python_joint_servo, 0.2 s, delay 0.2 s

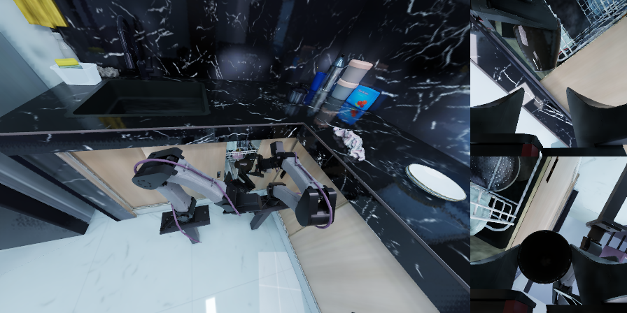R joints -7 42 28 -49 -46 91, 167 -100 -228, 39 68 -62, -89 11 -44, 78. L joints -107 76 37 -23 -78 68, 106 -22 -180, 91 -37 -19, 11 64 -76, 69. Camera -260 122 335, 65 -23 -72, -22 -97 11
right.servo_j([-0.118, 0.736, 0.482, -0.851, -0.808, 1.588])
right.gripper.move(0.078)
left.servo_j([-1.866, 1.335, 0.653, -0.401, -1.359, 1.190])
left.gripper.move(0.069)

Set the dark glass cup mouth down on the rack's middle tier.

right.servo_j([-0.021, 0.819, 0.406, -0.645, -0.965, 1.805])
right.gripper.move(0.038)
left.servo_j([-1.842, 1.334, 0.628, -0.324, -1.349, 1.294])
left.gripper.move(0.070)
